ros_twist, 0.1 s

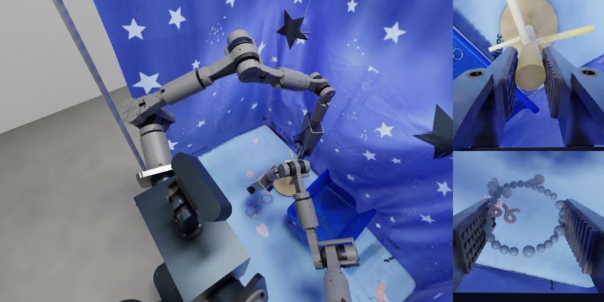R 319 158 116, 3 39 -92, -97 -21 -12, 51. L 502 106 268, 0 1 -100, 53 85 1, 19. Camera -81 -212 1117, 32 48 -82, 83 -56 0

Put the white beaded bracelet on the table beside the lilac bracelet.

right_twist: {linear: {x: -0.009, y: -0.003, z: -0.167}, angular: {x: -0.04, y: 0.01, z: 0.00}}
right_gripper: {position: 0.046}
left_twist: {linear: {x: 0.000, y: 0.000, z: 0.000}, angular: {x: 0.00, y: 0.00, z: 0.00}}
left_gripper: {position: 0.013}
